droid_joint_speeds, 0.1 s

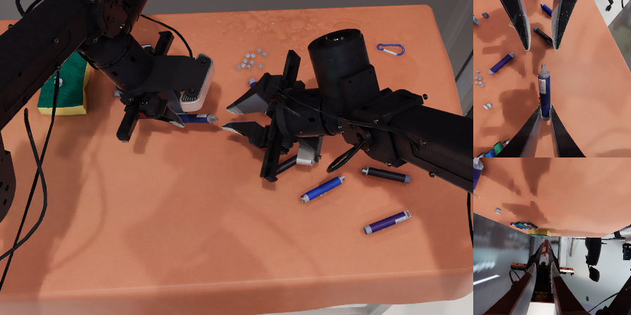R joints 27 101 56 4 -36 144, 360 -19 126, 27 79 -55, -96 26 -9, 19. L joints -21 130 111 -67 29 87, 389 59 81, -18 -47 -87, -94 34 2, 11. Camera -31 -9 850, 42 -2 -91, -4 -100 0

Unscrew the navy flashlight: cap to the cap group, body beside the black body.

[0.00, -0.01, 0.00, -0.01, 0.00, 0.00, 0.76, 0.00, 0.01, 0.02, -0.03, 0.00, 0.03, 1.00]
